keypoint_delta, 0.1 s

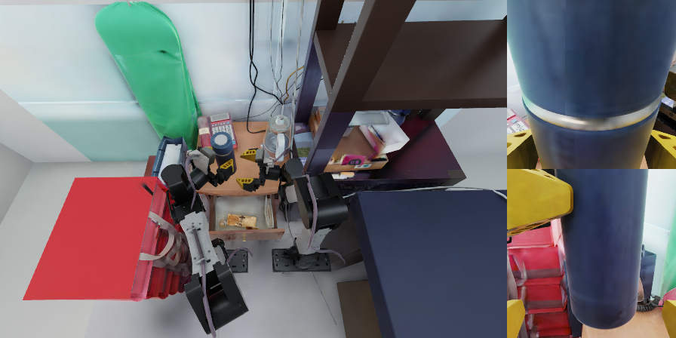R -44 680 379, -99 -8 12, 12 2 99, 92. L -105 612 385, 63 6 78, 78 -2 -63, 66. Camera 1236, 0 88 48, 100 0 0

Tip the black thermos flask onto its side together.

R500500500500500496501500505 L500500501497501502504501497
